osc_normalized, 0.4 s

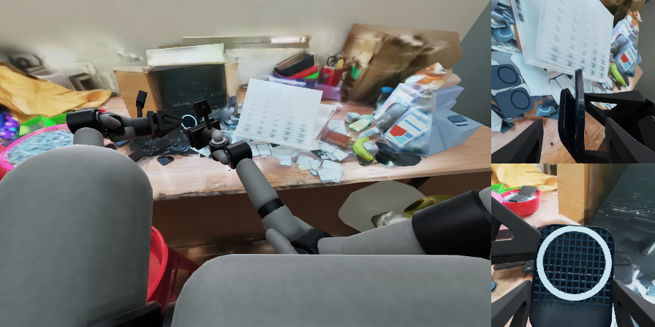R 601 246 197, 68 71 -17, 72 -69 -5, 59. L 604 296 216, 56 -80 -23, -47 -53 70, 46. Base. Camera 64 61 572, 70 0 -72, 0 -100 0

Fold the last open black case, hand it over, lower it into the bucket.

[0.000, 0.000, 0.000, 0.000, 0.000, 0.000, 0.58, 0.041, -0.067, -0.023, -0.004, 0.004, -0.003, -0.02, 0.000, 0.000, 0.000]
